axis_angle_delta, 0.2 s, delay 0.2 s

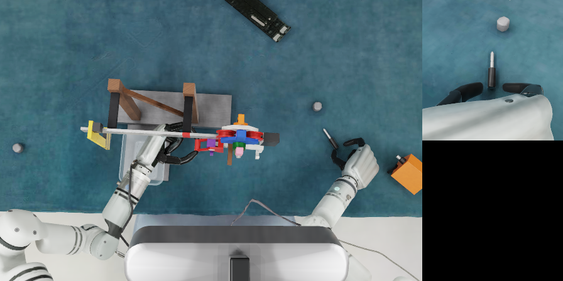R 410 -336 21, 59 38 -71, 55 -84 0, 27, tips 2 103 110, -9 125 137, -14 82 80, -29 82 69, -48 84 66. L 389 48 182, -4 -100 4, 100 -4 -5, 26, tips -5 97 111, 14 118 137, 14 82 75, 29 81 63, 47 85 58. Camera 218 13 1135, 19 0 -98, 0 -100 0

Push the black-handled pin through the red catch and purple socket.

right position: 1.0 0.6 -1.4; rotation: -0.58 -0.80 0.11 0.2; gripper: 1.2; thumb: 0.0 0.1 -0.2; index: 0.0 -0.2 -0.1; middle: 0.0 0.0 0.0
left position: 0.0 0.0 0.0; rotation: 0.44 -0.79 -0.44 0.1; gripper: 1.0; thumb: 0.0 0.0 0.0; index: 0.0 0.0 0.0
